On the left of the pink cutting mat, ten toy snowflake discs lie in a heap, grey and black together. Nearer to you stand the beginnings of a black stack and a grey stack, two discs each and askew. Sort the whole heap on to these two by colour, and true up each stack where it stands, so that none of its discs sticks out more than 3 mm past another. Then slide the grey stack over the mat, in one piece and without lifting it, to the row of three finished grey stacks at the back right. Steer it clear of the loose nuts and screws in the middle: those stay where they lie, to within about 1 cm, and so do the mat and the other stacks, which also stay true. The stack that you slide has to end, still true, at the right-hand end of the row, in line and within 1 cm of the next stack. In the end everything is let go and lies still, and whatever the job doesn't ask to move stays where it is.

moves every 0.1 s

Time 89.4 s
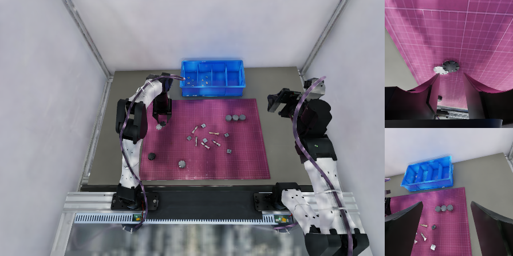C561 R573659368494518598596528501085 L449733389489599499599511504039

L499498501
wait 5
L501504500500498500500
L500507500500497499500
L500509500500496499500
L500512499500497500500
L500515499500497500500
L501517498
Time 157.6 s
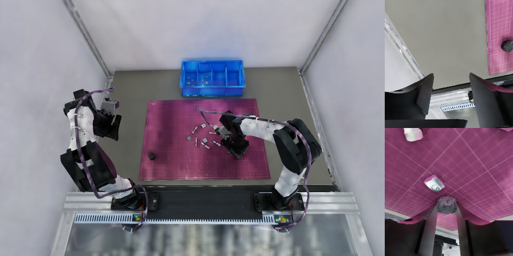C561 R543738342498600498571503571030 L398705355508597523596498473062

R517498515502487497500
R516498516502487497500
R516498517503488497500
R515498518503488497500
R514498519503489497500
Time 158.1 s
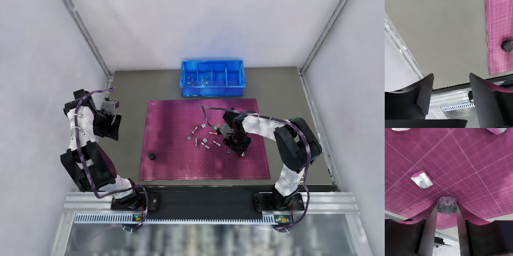C561 R546738345499600497562503579030 L398705355508597523596498473062

R513497520503489498500
R513497521503490498500
R513497522503490498500
R512497522503491498500
R511497522504491499500
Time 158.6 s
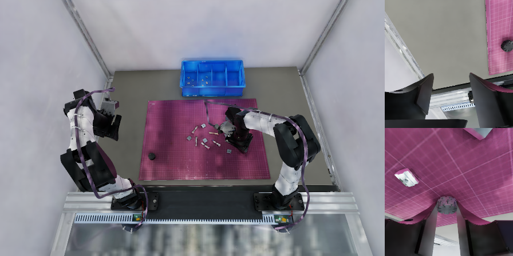C561 R550738349500600497554503584030 L398705355508597523596498473062

R511497522504492499500
R510497522504492499500
R510497523504492499500
R509497523503492499500
R509497524504493499500
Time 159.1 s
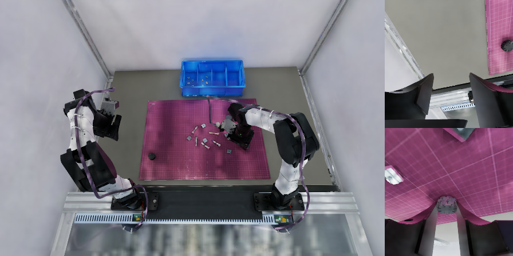C561 R552738354500600497548503588030 L398705355508597523596498473062

R509497524503494499500
R509497523504494500500
R509497523504494500500
R509497523504494500500
R509497523503493500500
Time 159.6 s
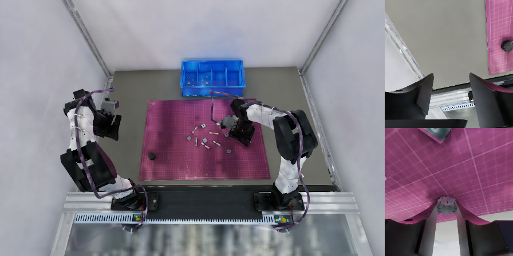C561 R554738359500600497544502590030 L398705355508597523596498473062

R508497524503492500500
R508497523503491499500
R508497522503491500500
R508497522503491500500
R508497523503491500500
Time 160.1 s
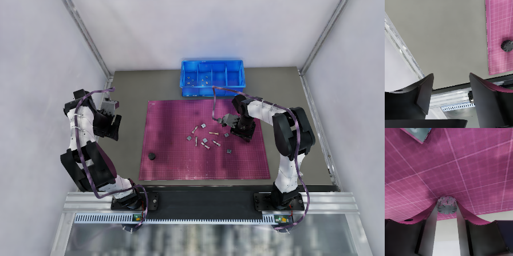C561 R556738364500600497536502593030 L398705355508597523596498473062

R508497523503491500500
R508497522503491500500
R508497521503491500500
R508497521503491500500
R508497522503492500500
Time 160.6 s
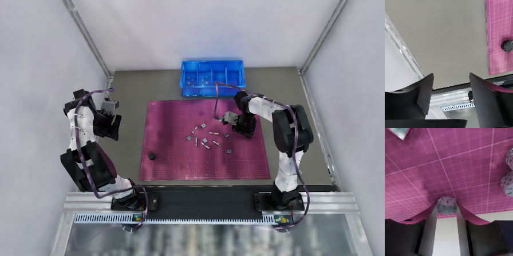C561 R558738369500600498528502596030 L398705355508597523596498473062

R508497522503492500500
R508497522503492500500
R508497521502492500500
R508497520502492500500
R508496520502492500500
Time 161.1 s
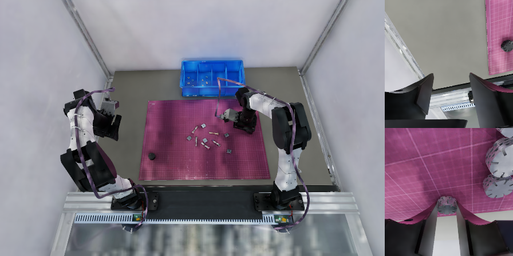C561 R560738375500600499521501598030 L398705355508597523596498473062

R509496519502493500500
R509496519501493500500
R508496519501493500500
R508496518501493500500
R508496516501493500500
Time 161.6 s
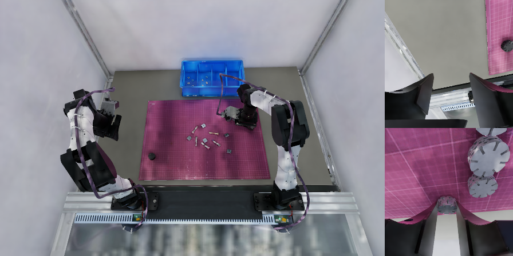C561 R562738380500600500516500599030 L398705355508597523596498473062

R500500500500500500500
R500500500
R499500497
R500500497
R499500497500500500500
R499500497499500500500
R499500497
R500500497
R500500497
R500500497
R500500497
R500500497
R501500498
R501500497
R500500498
R500500498
R500500497
R500500497
R500500497
R502500499499499501500
R504499500498498501500
R505499502498497501500
R505499503498496501500
R506499506499495501500
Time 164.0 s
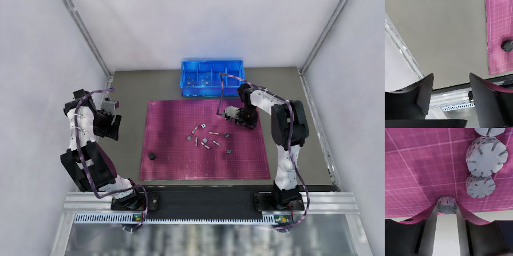C561 R562738381501600500514500599030 L398705355508597523596498473062

R507499508499494501500
R507499511499495501500
R507499512499495501500
R507499512499495501500
R507499512499495501500
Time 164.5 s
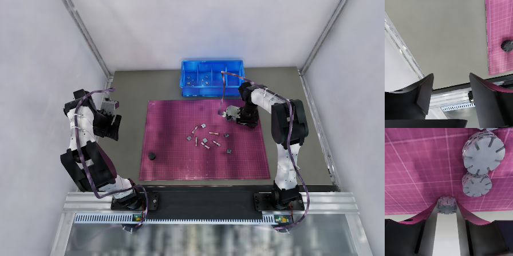C561 R564738383501600498510501600030 L398705355508597523596498473062

R506499512500495501500
R506499513500495501500
R506499513500495501500
R506499514500495501500
R506499515500495501500
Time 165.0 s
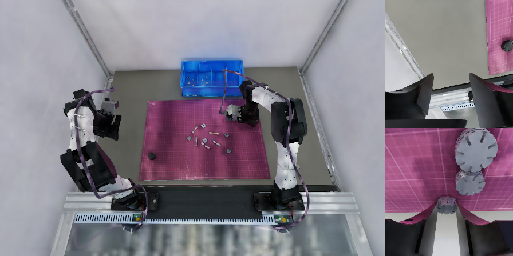C561 R565738385501600498506502600030 L398705355508597523596498473062

R506499514500495501500
R506499514500495501500
R506499514501495501500
R506499514501494501500
R507499514501494501500
